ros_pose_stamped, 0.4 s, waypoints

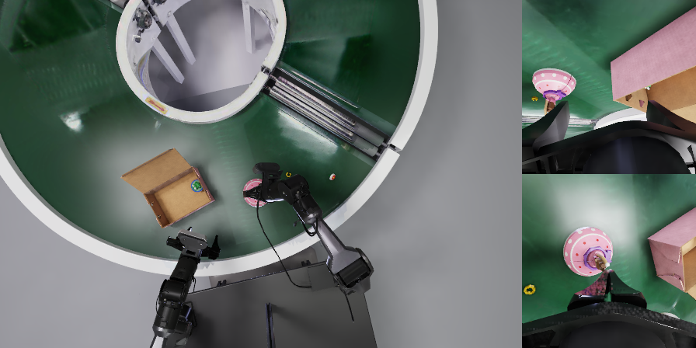R 364 -82 122, 4 42 -91, 17 89 42, 0. L 280 128 156, 58 -29 -76, 50 87 4, 80. Camera 380 -85 1189, 4 -2 -100, -26 -97 1
right_pose: {position: {x: 0.3638, y: -0.0824, z: 0.1222}, orientation: {x: -0.088, y: -0.973, z: -0.214, w: 0.000}}
right_gripper: {position: 0.0000}
left_pose: {position: {x: 0.2798, y: 0.1276, z: 0.1558}, orientation: {x: 0.248, y: 0.905, z: -0.070, w: 0.337}}
left_gripper: {position: 0.0798}

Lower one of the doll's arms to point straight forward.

right_pose: {position: {x: 0.3618, y: -0.0657, z: 0.1284}, orientation: {x: -0.097, y: -0.972, z: -0.213, w: -0.015}}
left_pose: {position: {x: 0.2797, y: 0.1277, z: 0.1558}, orientation: {x: 0.248, y: 0.905, z: -0.069, w: 0.337}}
left_gripper: {position: 0.0795}
